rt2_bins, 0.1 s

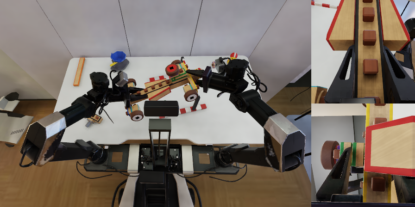R 256 -116 300, 45 85 -26, -7 -25 -97, 49. L 199 75 252, 22 -95 -23, -95 -26 16, 31. Camera -173 1 859, 47 3 -88, 3 -100 -2

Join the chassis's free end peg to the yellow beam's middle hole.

0 128 128 128 128 128 128 127 131 136 124 130 131 131 255
